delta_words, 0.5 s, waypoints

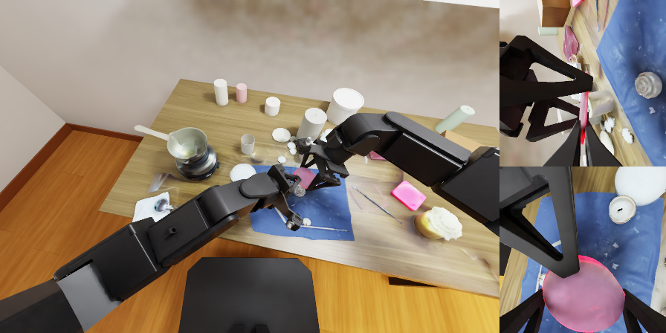R 169 454 235, -44 88 -18, -9 16 98, 68. L 133 442 220, 81 39 45, -33 92 -20, 4. Base. Camera 579, 2 86 51, 100 -2 0

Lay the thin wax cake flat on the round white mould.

R right 0 tipaway 0 open 21 L down 2 tipaway 0 close 4 B500500500
